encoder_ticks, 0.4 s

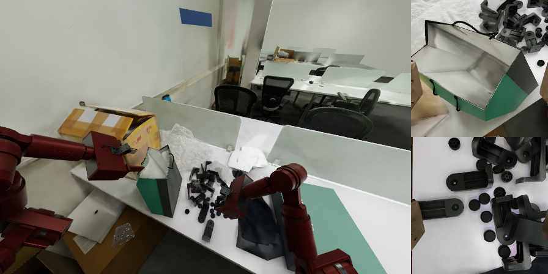R joints 151 -98 -100 -92 27 114 -36, 487 -78 160, 22 45 -87, 90 -43 1, 74. L joints 8 76 -57 -117 -53 110 -6, 541 247 341, 52 -42 -74, -79 -56 -23, 74. Base. Camera 226 -1 702, 78 0 -62, 1 -100 2
3767,933,908,1002,2352,3343,1640,74,2142,2912,1394,722,1447,3301,1977,74,0,0,2048

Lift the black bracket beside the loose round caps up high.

3767,933,908,1002,2352,3343,1640,74,2142,2912,1394,723,1448,3301,1977,74,12,-4,2049
